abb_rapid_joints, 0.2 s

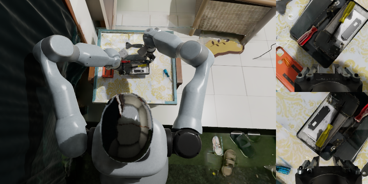R joints -142 -78 73 63 27 3 -52, 573 -90 54, 4 2 -100, 73 68 4, 37. L joints -50 -74 119 -94 -124 28 -7, 475 89 56, 11 -12 -99, -73 -68 0, 37. Camera -40 -26 1278, 30 0 -95, 2 -100 1
T_ROB_R: MoveAbsJ [-142.0,-78.0,73.5,63.4,27.3,3.1,-52.2], vmax, fine, tool0;
T_ROB_R: g_MoveTo 36.6;
T_ROB_L: MoveAbsJ [-50.3,-73.7,118.9,-93.9,-123.8,28.2,-7.5], vmax, fine, tool0;
T_ROB_L: g_MoveTo 36.6;

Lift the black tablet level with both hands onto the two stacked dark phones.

T_ROB_R: MoveAbsJ [-145.1,-82.0,75.3,54.1,27.2,9.8,-54.3], vmax, fine, tool0;
T_ROB_R: g_MoveTo 20.6;
T_ROB_L: MoveAbsJ [-49.7,-75.2,117.8,-89.2,-125.6,28.6,-6.2], vmax, fine, tool0;
T_ROB_L: g_MoveTo 20.5;
